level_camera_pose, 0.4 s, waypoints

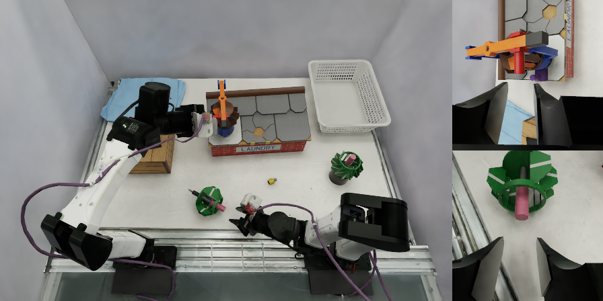R -1 894 282, -84 25 49, 51 0 86, 41. L -89 644 485, 74 50 45, 3 64 -77, 33. Camera 958, -3 86 51, 100 4 0
R500723320416525549551500586041 L478661371574550545503564423033

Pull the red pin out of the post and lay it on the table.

R492724325416525549551501586042 L482663375574548547506565424034
